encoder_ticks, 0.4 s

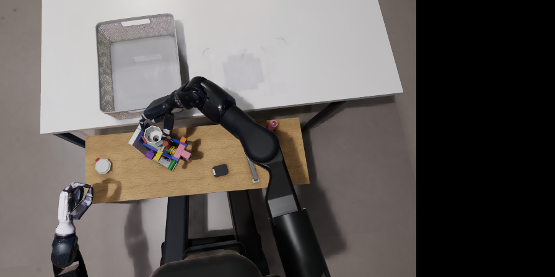R joints -89 -8 86 57 40 -21 45, 450 109 168, -77 43 -46, 54 84 -11, 55, tips -56 80 162, -59 150 173, -48 91 112, -66 101 104, -85 106 97. L joints 14 33 17 -17 -28 -9 -16, 321 307 184, 41 -91 7, 84 41 35, 0, tips -4 104 160, -6 136 166, 13 109 112, 26 107 111, 47 108 113. Camera 208 -24 1061, 22 -3 -97, -16 -99 -1
1030,1957,3032,2692,2504,1813,2562,55,-56,80,162,-59,150,173,-48,91,112,-66,101,104,-85,106,97,2208,2420,2236,1854,1733,1948,1862,0,-4,104,160,-6,136,166,13,109,112,26,107,111,47,108,113

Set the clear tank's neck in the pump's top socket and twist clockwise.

1051,1953,2962,2671,2435,1837,2571,6,-56,80,162,-59,149,173,-48,91,112,-66,101,104,-85,106,97,2208,2420,2236,1854,1733,1948,1862,0,-4,104,160,-6,135,166,13,109,112,26,107,111,47,108,113
